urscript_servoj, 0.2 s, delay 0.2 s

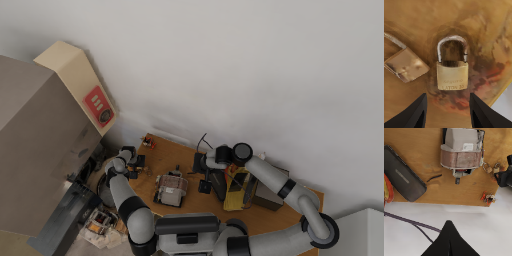R joints -120 77 -85 -130 17 -35 -72, 230 -60 484, 11 23 -97, 17 95 25, 0. L joints -61 26 -98 -41 -77 -37 2, 462 295 42, 14 -1 -99, 11 99 1, 39. Camera -108 -21 1366, 52 -1 -85, -6 -100 -2
servoj([-2.0935, 1.3407, -1.4791, -2.2693, 0.2993, -0.6157, -1.2492]) # right
rq_move(255) # right
servoj([-1.0728, 0.4595, -1.7091, -0.7162, -1.3461, -0.6410, 0.0420]) # left
rq_move(143) # left

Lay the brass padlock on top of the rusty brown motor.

servoj([-1.0237, 0.4238, -1.6876, -0.6353, -1.3963, -0.6319, 0.0869]) # left
rq_move(140) # left
